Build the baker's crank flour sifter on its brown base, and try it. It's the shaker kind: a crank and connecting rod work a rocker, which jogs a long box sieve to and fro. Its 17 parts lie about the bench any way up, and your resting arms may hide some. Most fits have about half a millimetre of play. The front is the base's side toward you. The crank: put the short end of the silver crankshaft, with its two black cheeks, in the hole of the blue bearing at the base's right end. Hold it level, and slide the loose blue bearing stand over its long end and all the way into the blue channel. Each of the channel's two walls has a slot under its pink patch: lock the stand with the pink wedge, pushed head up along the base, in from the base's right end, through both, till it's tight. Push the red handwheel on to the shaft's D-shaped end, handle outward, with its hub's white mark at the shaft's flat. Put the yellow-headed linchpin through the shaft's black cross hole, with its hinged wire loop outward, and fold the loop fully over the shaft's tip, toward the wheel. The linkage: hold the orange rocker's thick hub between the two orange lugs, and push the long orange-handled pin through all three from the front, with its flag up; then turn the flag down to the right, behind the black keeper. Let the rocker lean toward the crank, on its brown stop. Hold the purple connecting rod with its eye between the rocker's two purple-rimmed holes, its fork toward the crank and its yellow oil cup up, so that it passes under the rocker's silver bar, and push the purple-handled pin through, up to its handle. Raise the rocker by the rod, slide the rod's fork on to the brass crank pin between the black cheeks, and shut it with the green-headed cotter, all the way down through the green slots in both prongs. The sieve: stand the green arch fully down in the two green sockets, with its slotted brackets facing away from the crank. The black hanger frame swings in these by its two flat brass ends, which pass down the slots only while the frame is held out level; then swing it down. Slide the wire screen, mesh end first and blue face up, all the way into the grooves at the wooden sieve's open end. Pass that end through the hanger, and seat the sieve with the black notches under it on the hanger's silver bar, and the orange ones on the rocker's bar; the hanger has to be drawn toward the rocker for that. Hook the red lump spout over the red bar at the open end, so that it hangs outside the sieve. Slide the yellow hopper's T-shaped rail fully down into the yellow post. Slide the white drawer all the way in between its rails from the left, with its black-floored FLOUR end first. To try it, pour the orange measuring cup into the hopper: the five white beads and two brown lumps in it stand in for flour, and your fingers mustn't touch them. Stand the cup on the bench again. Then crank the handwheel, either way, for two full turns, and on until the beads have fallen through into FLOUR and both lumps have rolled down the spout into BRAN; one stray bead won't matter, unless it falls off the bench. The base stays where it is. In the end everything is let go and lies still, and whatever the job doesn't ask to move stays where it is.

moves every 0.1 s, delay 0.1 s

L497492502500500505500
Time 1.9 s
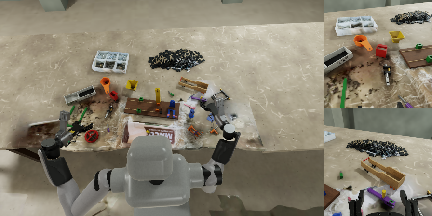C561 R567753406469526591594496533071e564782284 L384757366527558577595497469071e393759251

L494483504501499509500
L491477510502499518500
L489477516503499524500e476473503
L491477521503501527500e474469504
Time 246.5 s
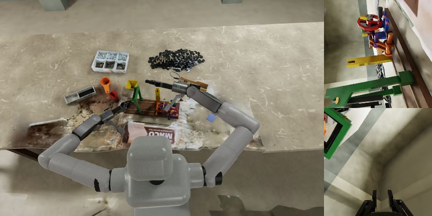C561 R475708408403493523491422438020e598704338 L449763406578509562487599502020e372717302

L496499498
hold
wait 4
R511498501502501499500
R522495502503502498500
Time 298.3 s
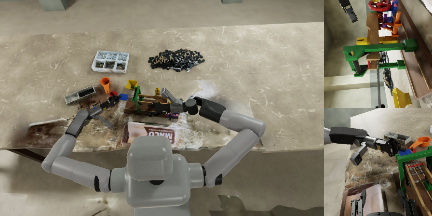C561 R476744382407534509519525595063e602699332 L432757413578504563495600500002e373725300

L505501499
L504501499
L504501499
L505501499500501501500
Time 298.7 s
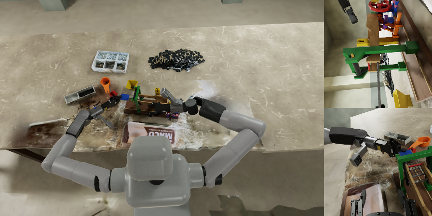C561 R476744382407534509519525595063e602699332 L433757413578504563494600501002e373725300

L503501499
hold
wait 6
L503500500
L505500499
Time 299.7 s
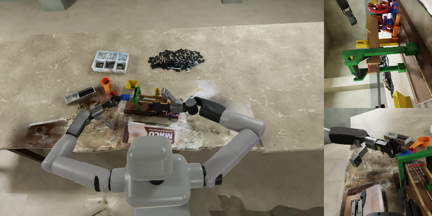C561 R476744382407534509519525595063e602699332 L434757413578505562494600500002e373725300

L506500499
L504500499
L504501499
L504501499
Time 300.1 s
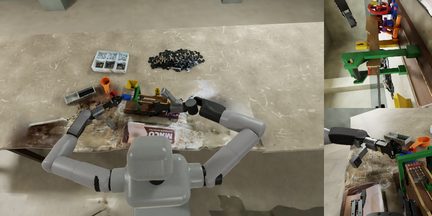C561 R476744382407534509519525595063e602699332 L436757413578505562493600501002e373725300

L504501499
L503501500
L503501500
L504501499
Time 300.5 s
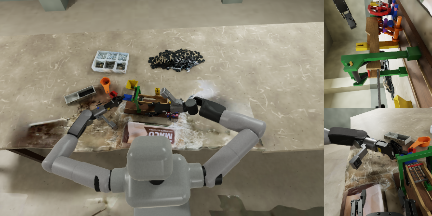C561 R476744382407534509519525595063e602699332 L438757413578505562493600501002e373725300

L505501499
L504502499
L504501499
L504501499
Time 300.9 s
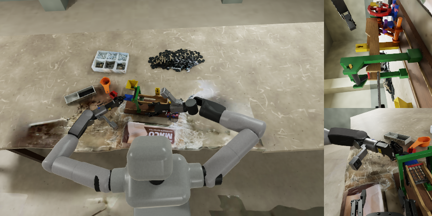C561 R476744382407534509519525595063e602699332 L439757413578505562493600501002e373725300

L502501499
hold
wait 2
L506501499
L512501498
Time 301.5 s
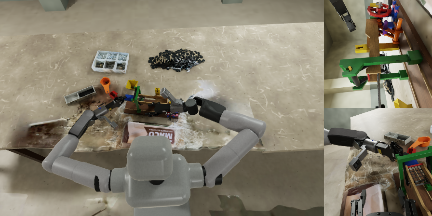C561 R476744382407534509519525595063e602699332 L441758412578505562493600501002e373725300

L514500498
L514501498
L514501498
L514501497
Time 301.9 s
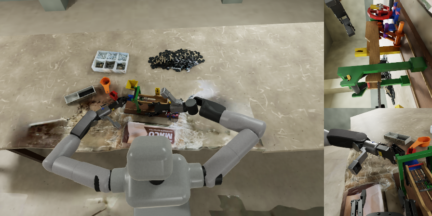C561 R476744382407534509519525595063e602699332 L445758412578505562493600501002e373726300

L510501498
L509501498
L509501498
L510501498
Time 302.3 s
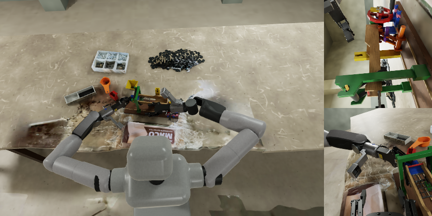C561 R476744382407534509519525595063e602699332 L450758411578505562493600501002e374726301

L509501498
L508501499
L506501499
L505501499
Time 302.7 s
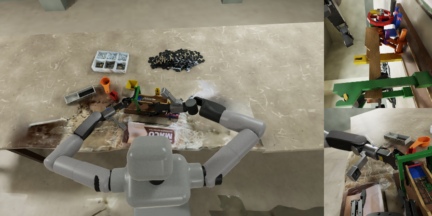C561 R476744382407534509519525595063e602699332 L453758411578505562493600501002e374727301

L505501499
L506501499
L505501499
L505501499
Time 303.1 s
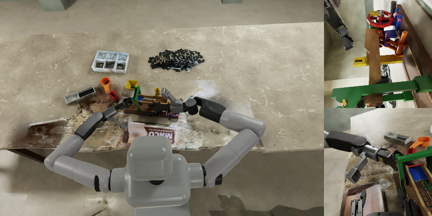C561 R476744382407534509519525595063e602699332 L455758411578505562493600501002e374727302

L505501499
L505500499
L503500499
L504501499
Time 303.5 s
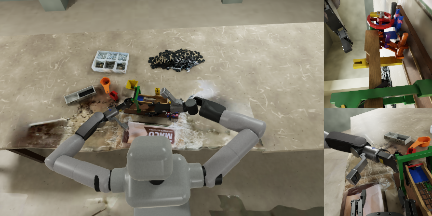C561 R476744382407534509519525595063e602699332 L456759410578505562493600501002e374727302

L504501499
L505501499
L505501499
L505501499
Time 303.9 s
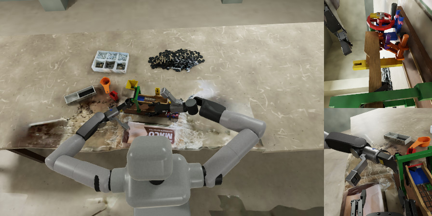C561 R476744382407534509519525595063e602699332 L458759410578505562493600501002e374728302

L504501499
L503500499
L503500499
L503500499e501505498
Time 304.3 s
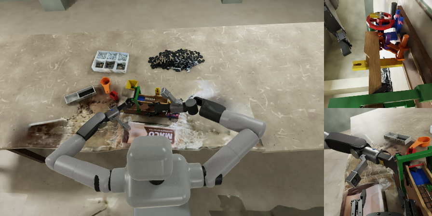C561 R476744382407534509519525595063e602699332 L458759410578505563493600501002e375728302

L503500499e501505498
L503500498
L503500498
L503500498
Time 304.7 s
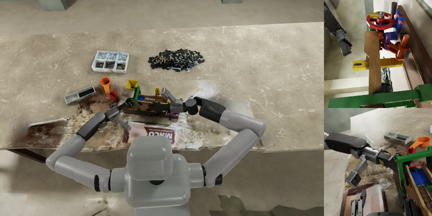C561 R476744382407534509519525595063e602699332 L458759411578505563494600501002e375729302

L503500498
L503500498
L502500499
L502500499
L502500499
L502500499
L501500499500500500514
L500500500500500500506
L496500502
L495501501
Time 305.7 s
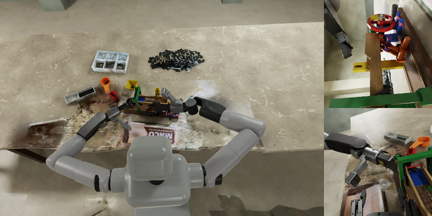C561 R476744382407534509519525595063e602699332 L460759410578504562494600501009e375729302

L490500498
L486500495
L483501492
L481501491
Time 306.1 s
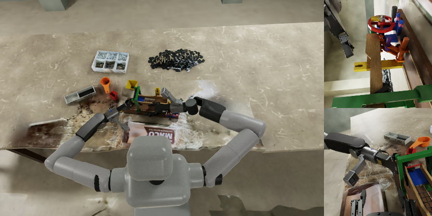C561 R476744382407534509519525595063e602699332 L457758408579504562494600501007e374728300

L486501495
L492501499
L495501502
L495501502
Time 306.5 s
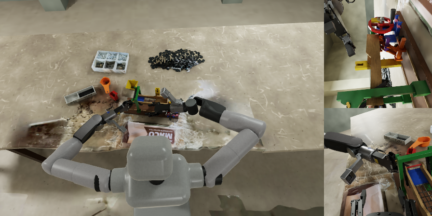C561 R476744382407534509519525595063e602699332 L454758406579504562494600501007e373727297

L495501502
L495501502
L495501502
L495501502
L496501502
L497501502
L498500501
hold
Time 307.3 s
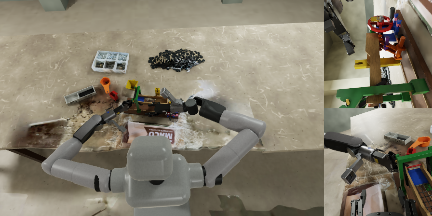C561 R476744382407534509519525595063e602699332 L453759406578505562494600501007e373727297

hold
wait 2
L497498501501504500500
L495496503501508499500
L495498510501511499493
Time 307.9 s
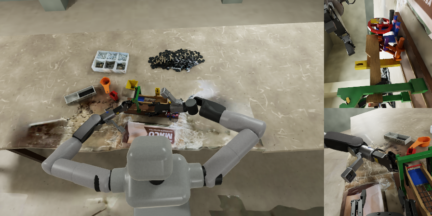C561 R476744382407534509519525595063e602699332 L453759405581504559494600501007e373727299

L497500514500515500493
L502501516499512500500
L506499518499508500500
L506499509500505500500
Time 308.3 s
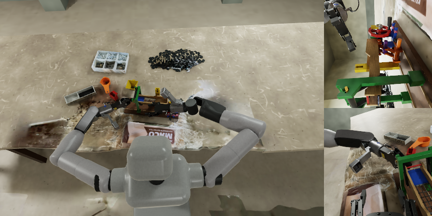C561 R476744382407534509519525595063e602699332 L452759410590505544495600501000e378730308

L502498505
hold
hold
hold
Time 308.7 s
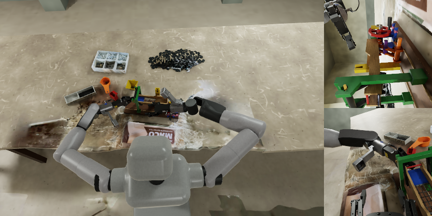C561 R476744382407534509519525595063e602699332 L453759411591504541495600501000e380731312

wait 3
L502500500
L504500499
L505500499
L505500499
L504501499
L504501499
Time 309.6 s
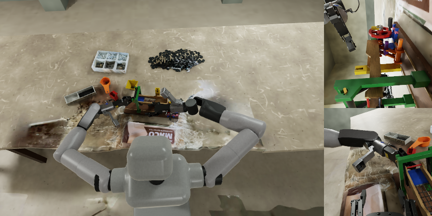C561 R476744382407534509519525595063e602699332 L455759411591504541495600501000e380731312

L504501499
L505502499
L505502499
L505502498
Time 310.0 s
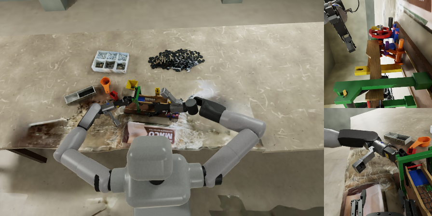C561 R476744382407534509519525595063e602699332 L456759411591504541494600502000e380731312

L505502498
L504502497
L504502497
L504502497
L504502497
L504502497
L504502497
L504502497
L504502497
L504502497
L504502497
L504502497
L504502497
L494501496
L485500495
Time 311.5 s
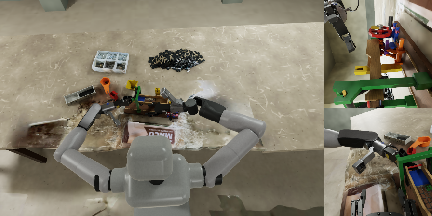C561 R476744382407534509519525595063e602699332 L456759411591504542495600502000e380731312

L477500495
L473501496
L483501498
L493501500
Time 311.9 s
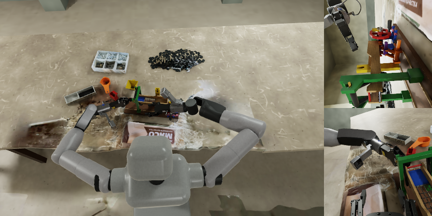C561 R476744382407534509519525595063e602699332 L449759409591504540495600501000e379730310

L498500500
L498500501
L497500501
L498500501
L498500501
L498500501
L498500501
L498500501
L498500501
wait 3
L493495498498499499514
L486490496496497498509
L479489497490494496507
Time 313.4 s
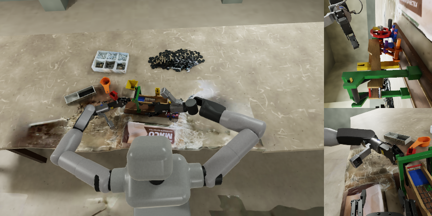C561 R476744382407534509519525595063e602699332 L446758408591504542496600499006e377729308

L476491497486492494500
L475496497483491493508
L475499498482490492508
L476501499481490492514
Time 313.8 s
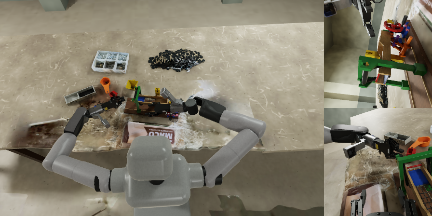C561 R476744382407534509519525595063e602699332 L436754408585505552508597478013e373724301

L476503499480489492509
L476504500479488491514
L476505501479488490510
L477505501478488490506
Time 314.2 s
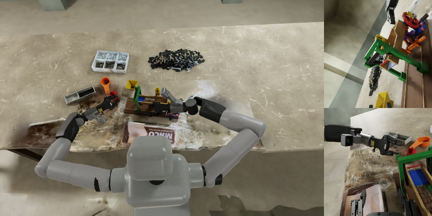C561 R476744382407534509519525595063e602699332 L426756408576510564528584454029e370720293

L477506502477488490500
L478506503478488490509
L479507503478488490509
L480507504477488490514
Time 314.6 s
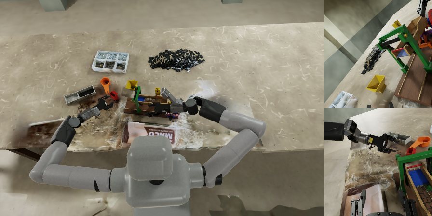C561 R476744382407534509519525595063e602699332 L416759409566521572550559437038e369716287

L481507505478487490510
L482506507478487490514
L484508508478488490510
L487508512480489490506
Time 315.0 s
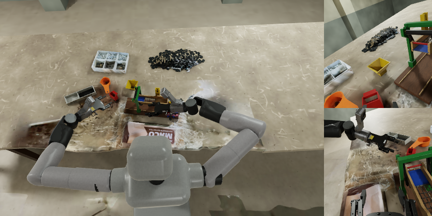C561 R476744382407534509519525595063e602699332 L408764411556536574570527434054e368715285

L490510514481489491500
L498511516486492493509
L504510517492495495509e505512517
L505506511496498498506e503511510
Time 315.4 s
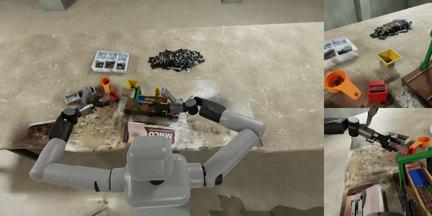C561 R476744382407534509519525595063e602699332 L404768417551547572581503441063e369716289

L502504503
hold
hold
hold
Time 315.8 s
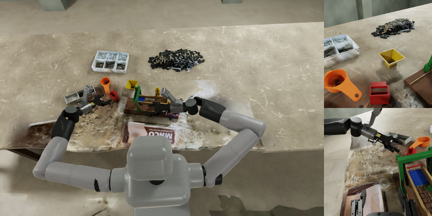C561 R476744382407534509519525595063e602699332 L404769418551548572581501442066e370718292

hold
L505503505
L508507510
L512510514
L513512515499500500500
L513511514
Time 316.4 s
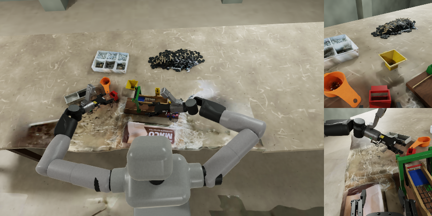C561 R476744382407534509519525595063e602699332 L407771422551548572581501442066e371720295

L511510512
L508508510499499500490
L507508508499500500490
L506506506500500500493
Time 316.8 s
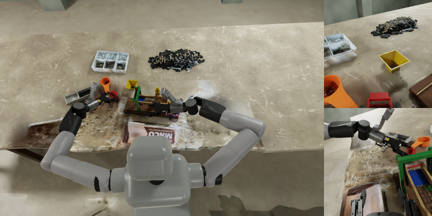C561 R476744382407534509519525595063e602699332 L411775428551549571581500442060e373722301

L504505506
L502504503
L501502501
L500501500500500500492
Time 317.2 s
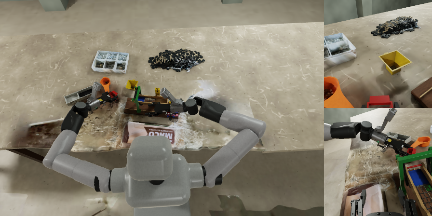C561 R476744382407534509519525595063e602699332 L413777430551549571582500442057e374724303

L500501500500500500492
L500501500499500500494
hold
hold
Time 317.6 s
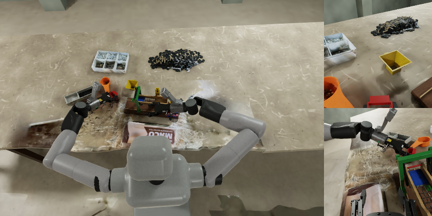C561 R476744382407534509519525595063e602699332 L413777430551549571582500442050e374724304

hold
L501501499500500500460
L501501499500500500460
L500501499500500500460
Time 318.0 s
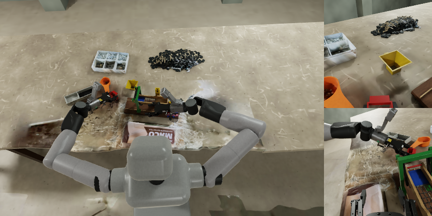C561 R476744382407534509519525595063e602699332 L413777430550549571582500442050e374724304

hold
hold
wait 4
L500493500
L500486500
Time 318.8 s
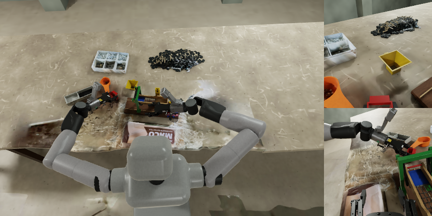C561 R476744382407534509519525595063e602699332 L413777429550549571582500442050e374723303

L500479501
L501474502
L501476502
L501479502
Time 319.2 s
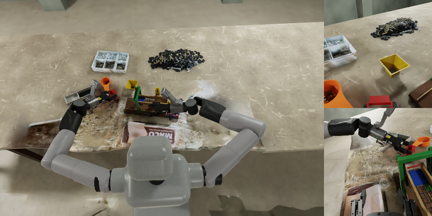C561 R476744382407534509519525595063e602699332 L413771429550550571582500442050e373722302

L500486502
L500492502
L501495501
L501496501
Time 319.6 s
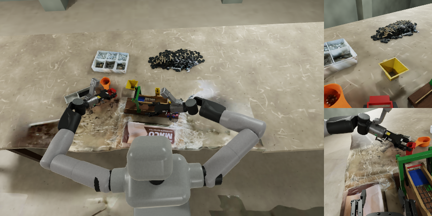C561 R476744382407534509519525595063e602699332 L413768429550549571582500442050e373720302

L500496502
L500496502
L500496502
L500496502
L500496502
L501496502
L501496502
L501496502
L501496502
L503489499501504502490
L506482495501507504490
L509481491502513508490
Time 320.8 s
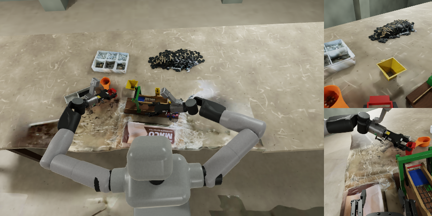C561 R476744382407534509519525595063e602699332 L414766428552551569579501439050e373720302

L512483488502519511490
L512487487502521513490
L512490485502522515490
L510495484502523516490
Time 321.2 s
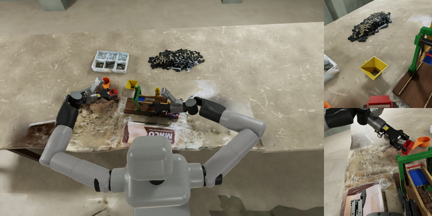C561 R476744382407534509519525595063e602699332 L419762422560560553558514420050e373716305

L508496484502522517490
L504499484501521518490
L503500483501521519490
L500502484500520520490
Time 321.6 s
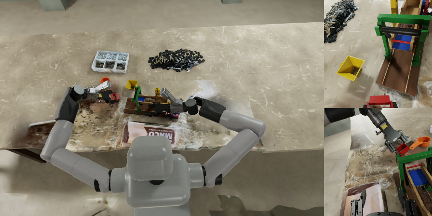C561 R476744382407534509519525595063e602699332 L421763414556575534524524406050e375713310

L499502484500519521490
L497503485500518522490
L495504484499517523490
L492505485499515524490
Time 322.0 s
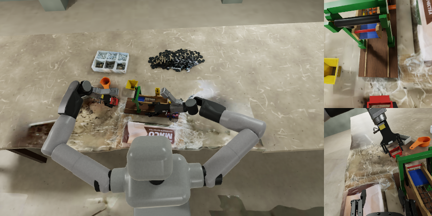C561 R476744382407534509519525595063e602699332 L419765406537591519491524403050e378707314

L491506486499515524490
L487507486498514526490
L483508486498512528490
L484511488499509525490
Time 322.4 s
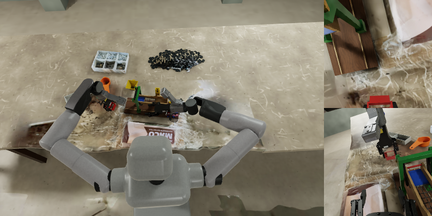C561 R476744382407534509519525595063e602699332 L414770400505599511465512407050e381698317

L486516489499507521490
L493518493499504512490e510488508
L499518497499502504490e509490507
L498513501
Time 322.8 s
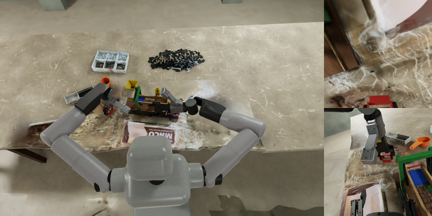C561 R476744382407534509519525595063e602699332 L410776396483598509456501410050e384692320

L499511501
L500509501
L499509500e506493503
L499505500e505492503
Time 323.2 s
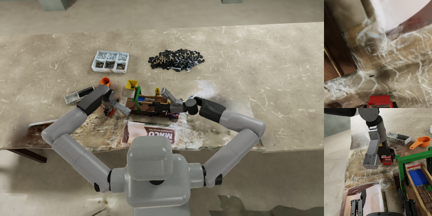C561 R476744382407534509519525595063e602699332 L410781396483598509456500410050e386691321

hold
hold
hold
hold
L500500500500500500516
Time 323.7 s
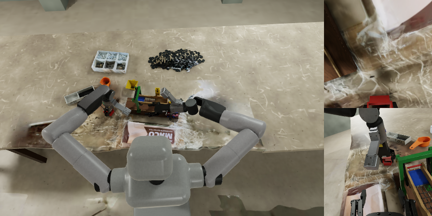C561 R476744382407534509519525595063e602699332 L409781397482598509456500410050e387689322

L501500500500500500516
L501499500500500500514
L502497501
L502491500
